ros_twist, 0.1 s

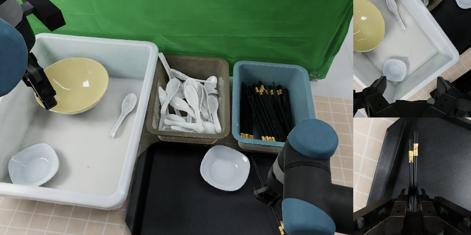R 311 -196 47, 0 0 -100, -37 93 0, 12. L 334 303 351, 0 -2 -100, -64 -77 1, 85. Camera 4 -2 792, 57 8 -82, 14 -99 0

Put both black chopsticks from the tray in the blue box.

right_twist: {linear: {x: 0.001, y: -0.005, z: 0.024}, angular: {x: 0.00, y: 0.00, z: 0.00}}
right_gripper: {position: 0.000}
left_twist: {linear: {x: 0.000, y: 0.000, z: 0.000}, angular: {x: 0.00, y: 0.00, z: 0.00}}
left_gripper: {position: 0.085}
